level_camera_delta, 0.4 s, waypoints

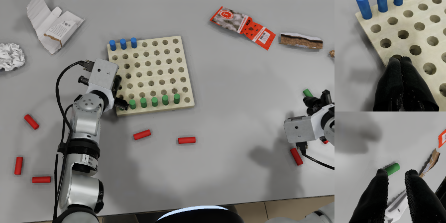R 317 912 341, -14 77 62, -33 -63 71, 18. L -120 940 418, 28 60 75, 93 1 -36, 0. Camera 963, 0 94 34, 100 0 0

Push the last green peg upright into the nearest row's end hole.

R520498507500521526499 L498506496497499500500
